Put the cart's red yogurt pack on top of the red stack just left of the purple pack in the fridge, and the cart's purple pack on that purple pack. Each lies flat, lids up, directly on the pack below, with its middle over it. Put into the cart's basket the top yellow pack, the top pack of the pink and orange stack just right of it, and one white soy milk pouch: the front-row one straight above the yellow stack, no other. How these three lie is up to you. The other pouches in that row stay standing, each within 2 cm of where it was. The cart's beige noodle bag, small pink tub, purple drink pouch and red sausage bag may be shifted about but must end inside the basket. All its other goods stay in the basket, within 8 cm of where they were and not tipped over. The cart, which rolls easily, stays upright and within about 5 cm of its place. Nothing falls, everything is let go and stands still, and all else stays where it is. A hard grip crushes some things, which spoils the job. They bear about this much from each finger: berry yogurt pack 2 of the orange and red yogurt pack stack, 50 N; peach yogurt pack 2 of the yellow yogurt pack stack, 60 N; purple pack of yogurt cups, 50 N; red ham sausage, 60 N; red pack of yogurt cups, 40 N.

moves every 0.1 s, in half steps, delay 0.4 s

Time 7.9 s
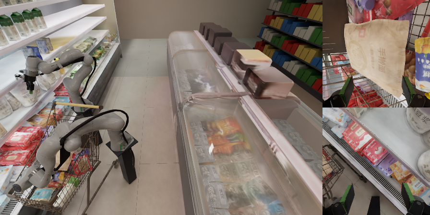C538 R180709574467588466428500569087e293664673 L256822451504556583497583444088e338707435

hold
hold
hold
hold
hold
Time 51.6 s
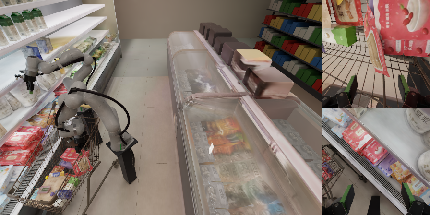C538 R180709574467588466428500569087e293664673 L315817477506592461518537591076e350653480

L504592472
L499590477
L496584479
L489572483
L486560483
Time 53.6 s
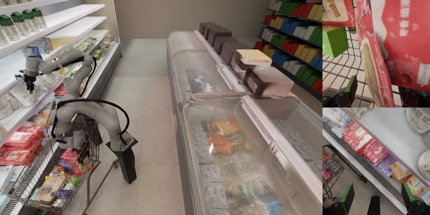C538 R180709574467588466428500569087e293664673 L316842466506592461518537591076e332673471

L501500498500500500466
L502500508501500498479
L504500514503502499486
L504500514503502499488
L504500514503502499489
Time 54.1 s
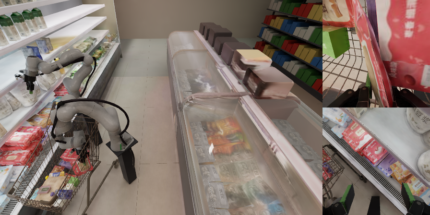C538 R180709574467588466428500569087e293664673 L316842465506592461517538591018e332673471

L504500514501502498489
L504500514
L504500514
L504500514
L504500514
L504500514
L504500514
L504500514
L504500514
L504500514
L504500514
L504500514
L504500514
L502496508
L501492503
L500476488
L497462473
L491430458496502500490
L488400448492502502490
L487362440485500503492
L491332438480500503492
L495328431470500504493
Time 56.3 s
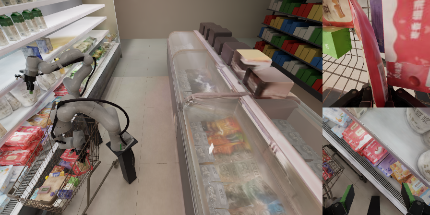C538 R180709574467588466428500569087e293664673 L314841463505592460518538591009e334670471

L499334424465498506493
L500390409453494506493
L497444398446490507493
L493502393441486508493
L482546392440486510493
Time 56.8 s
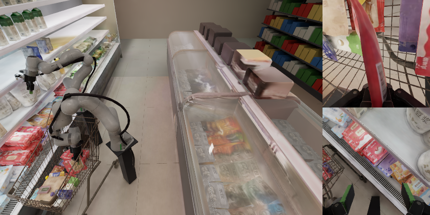C538 R180709574467588466428500569087e293664673 L308823455501588453518546587008e342660474

L476576407450488509493
L476592420459490507493
L480596437469492506493
L484586443474494506493
L485574448477494505493
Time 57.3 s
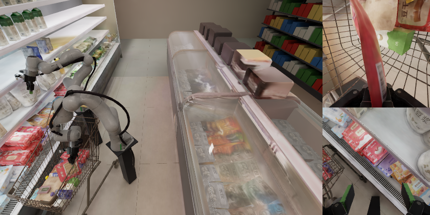C538 R180709574467588466428500569087e293664673 L306816437499567425508574566008e341661478

L484564450477494505493
L485546457479496504493
L486530463481498505493
L491512470486498504493
L494504478492500502493
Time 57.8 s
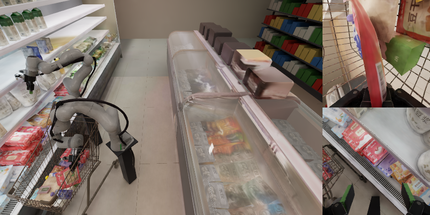C538 R180709574467588466428500569087e293664673 L304835430500556417503583556008e326680477

L496500479
L496498479
L497498480
L497498480
L498500483
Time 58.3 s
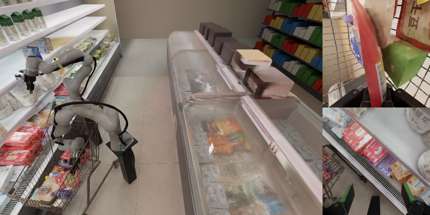C538 R180709574467588466428500569087e293664673 L303839428499551414500586551007e322688478

L500500488
L502500492
L504500497
L505498498
L505498498
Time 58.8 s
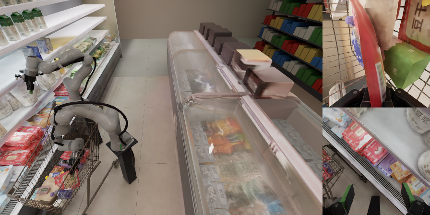C538 R180709574467588466428500569087e293664673 L302839426499550414500586550007e321688477

L504498500
L504498500
L503498502
L503498502
L503498504
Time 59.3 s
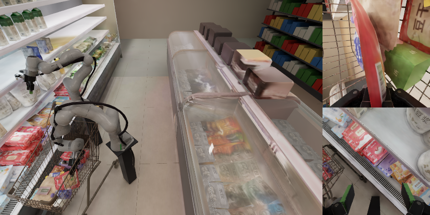C538 R180709574467588466428500569087e293664673 L302839425499550413500587550007e321689477

L503498504
L503498504
L503498504
L503498504
L503498504
L503498504
L503498504
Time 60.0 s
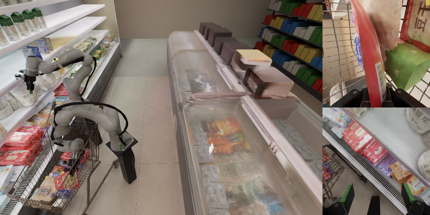C538 R180709574467588466428500569087e293664673 L302839425499550413500587550007e321689477

L503498504
R509508484503496499472 L503498504501500498531
R517514469505492498472 L501498503501500498531
R541532427512482495473 L502496505501498498531
R561550390516474491487 L501492507500498500519
R576566359521470487500 L501480523507498499508
R579570340522468485500 L503468540513498501500
R577570332525468484500 L503448565525496500500
R573570330525468484500 L503430582534494501500
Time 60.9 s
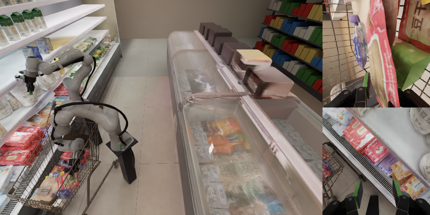C538 R185712568469589468423497564059e289661672 L302839426499550413501587550038e322688477

R574570329525468484500 L493416583549484507500
R574572329524468481500 L484410578560476511500
R577572328524468481500 L473410565577460518500
R579572329524468481500 L464412553590448523500
R583578333526466482500 L454420546598448522500
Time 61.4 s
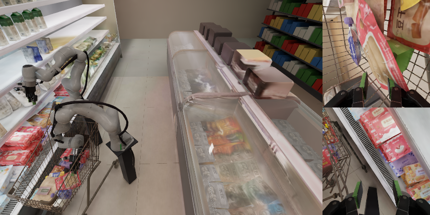C538 R199723545479595475412493547059e275649662 L302836437499560420502580560038e326681476

R588584341526464482500 L451432539596454521500
R564562389521474487500 L462454527568468517500
R559570409521474487500 L468478528561488509500
R533544449514482492500 L472492535552500506500
R542556448516478493500 L459498546563512503500
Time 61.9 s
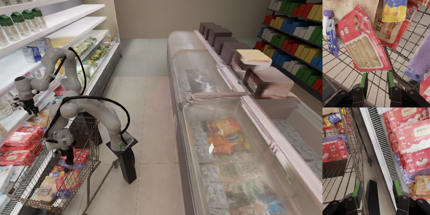C538 R214736516490599486403494525059e258638635 L295823450508593463477538590038e343662467

R530540466512482495500 L457502536554510505500
R524556472511486497500 L448506533572520501500
R516574479510488499500 L433510534590528499500
R505590487507490499500 L418510541606536499500
R501602487504492500500 L401512543615536502500
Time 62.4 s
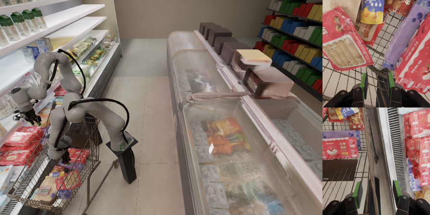C538 R226748501499600496401500512059e249640613 L291816456506600505475497597038e356662450

R497606489502494501500 L405520539601526503500
R498608495 L415526538583518503500
R498606499 L433526534555506501500
R498602503 L451516526532500500500
R497584505 L464506516514496499500
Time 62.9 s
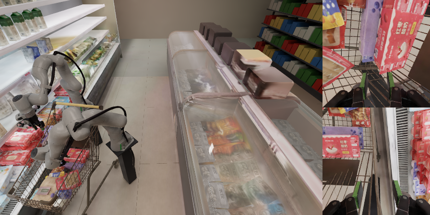C538 R228760499501600499400501508059e245642605 L287814460518586547496453588038e363676431

R497566505 L475498509508496498500
R497540505 L482494504
R497520505 L485498503
R497510505 L488502500
R497506505 L493506501
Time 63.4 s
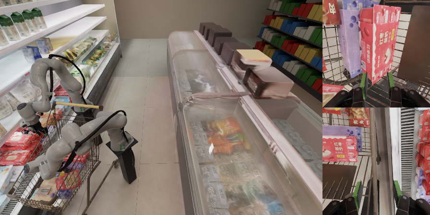C538 R228778498502600500400502506059e241646595 L279818464520570568502430572038e361697421

R497506505 L499510502
R497506505 L502508501
R499506506 L502506501
R501504507
R499502506
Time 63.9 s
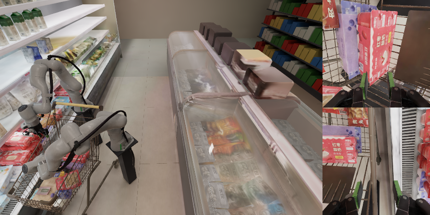C538 R228781497502600500400502506059e240647593 L277817464520569570500429570038e359698421

hold
hold
hold
hold
hold
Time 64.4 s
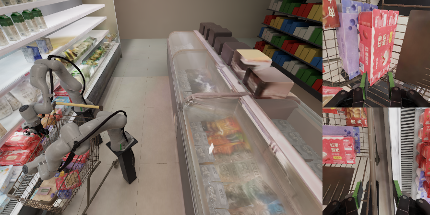C538 R228782498500600500400500507059e240647593 L277818464520569570499429570038e359698422

hold
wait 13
R503500499500500500460
R503500499500500500460
R504500500500500500460
R505500498500500500460
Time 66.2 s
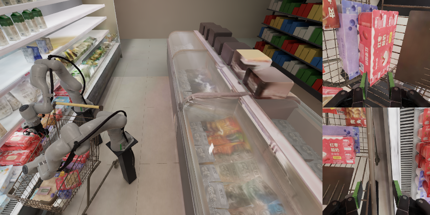C538 R228782498500600500400500507059e241647593 L277817464520568570499428570038e359698421

R507500499500500500471
R508500498500500500481
R505500498500500500490
R505500498500500500490
R511500497500500500490
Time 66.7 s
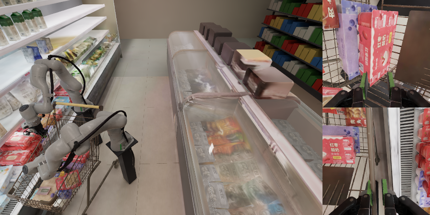C538 R229782498500600500400500506010e241647593 L277817464520568570499428570038e359698421

R515500494
R522500489
R529500484
R539500478
R547500473
R556500469
R564500462
R572500457
R575500455
R575500452
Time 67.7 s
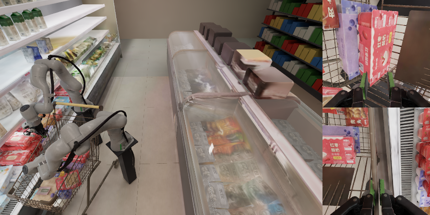C538 R229782498499600500400499507010e241647593 L277817464520568570499428570038e359698421

R573500451
R570500447
R568500446498496495490
R500500500500500500490
hold
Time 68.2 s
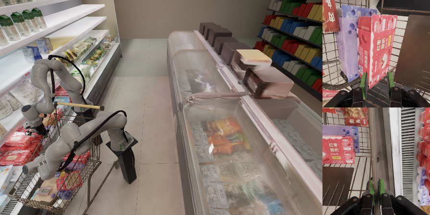C538 R232782498498600500400498508010e242647593 L277817464520568570499428570038e359698421

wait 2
R504500497
R506504497
R516506493
R524510486
R533512482499498497490
R543512476
R550512471
R561512465
R570510461
R576510458498496495490
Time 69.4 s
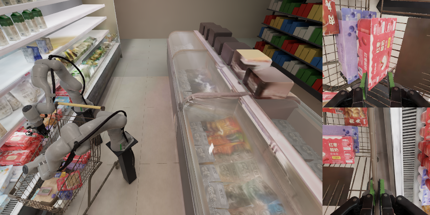C538 R233782498498600501400498508010e242647593 L277817465520568570500428570038e359698421

R577506456498496495490
R575506455498494492490
R564510458498494492490
R553514463498496492490
R539516467498496495490
R530512471498496495490
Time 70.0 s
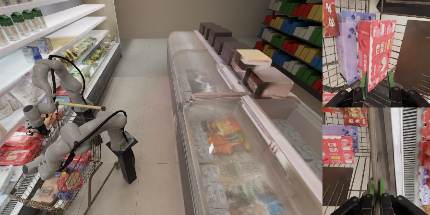C538 R235782497497600501400497509010e243647593 L277817465520568570500428570038e359698421

R523512474498496495490
R520510477498496495490
R517508477498496495490
R512508482498496495490
R507506483498496495490
R506506485498496495490
R506506485498496495490
R506504485498496495490
R506504485498496495490
R506504485498496495490
R500500500500500500490
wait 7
R499500497 L504516493495502502462
R498500495 L508534486492502502462
R497500489 L513560477486502504464
R498500483 L518580471485504503479
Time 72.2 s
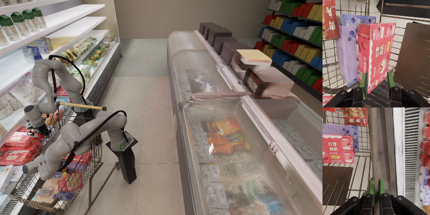C538 R236782497497600501400497508010e243647593 L277818464520568570500428570038e359698421

R496500482 L515572476487504502493
R496500477 L513578477486506504500
R495500472 L509586475485506506500
R496500470 L507574479488506505500
R495500468 L508582482491506504500
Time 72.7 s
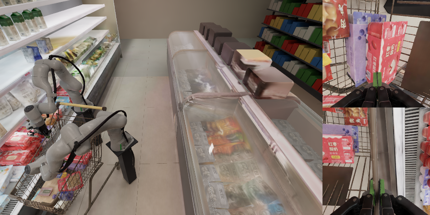C538 R236782497497600501400497508010e243647593 L280826460519574564501434575000e359699421

R494500465 L509588484491506504500
R494500465 L503596490494506503500
R494500465 L499600497496506503500
R494500465 L494596503
R494500465 L491594504
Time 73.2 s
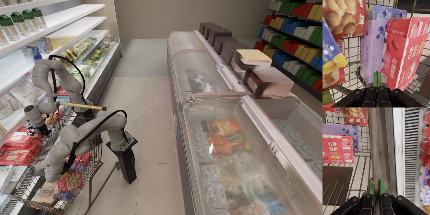C538 R236782497497600501400497508010e243647593 L282837457518579558504440580000e356702422

R494500465 L490578506
R494500465 L491564509
R494500465 L494546515
R494500465 L498534520
R494500465 L500526525
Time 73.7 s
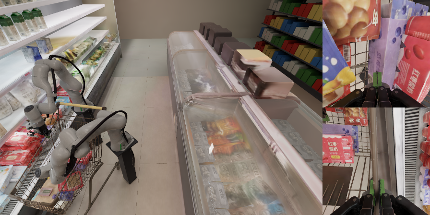C538 R236782497497600501400497508010e243647593 L284851459518580557505442581000e353710422

R494500465 L505522532
R494500465 L510520544
R494500465 L514518558
R494500465 L519518565
R494500465 L521516569501502494500
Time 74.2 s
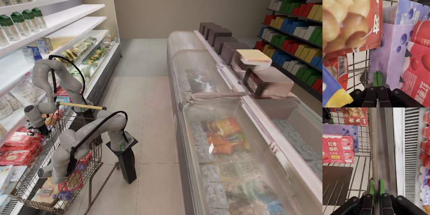C538 R236782497497600501400497508010e243647593 L283856462517581557506442581000e351714423

R494500465 L523514565502502492500
R494500465 L525512562502502492500
R494500465 L519508531502502492500
R494500465 L516504504502502492500
R494500465 L511494483505500491500
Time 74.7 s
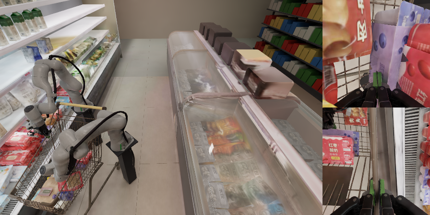C538 R236782497497600501400497508010e243647593 L282857467516581556508443582000e349714424

R494500465 L508482465506500490500
R494500465 L509454464511500488500
R494500465 L504428468517498486500
R494500465 L507412492520498488500
R494500465 L511414509520500493500
R494500465 L512436516516502495500
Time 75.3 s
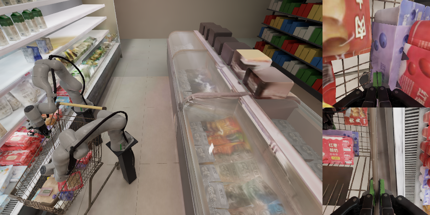C538 R236782497497600501400497508010e243647593 L283856466518581556506442581000e350713424

R494500465 L519446524516502495500
R494500465 L521452528515500494500
R494500465 L521454528514500496500
R494500465 L520456522513500498500
R494500465 L518460517511500497500
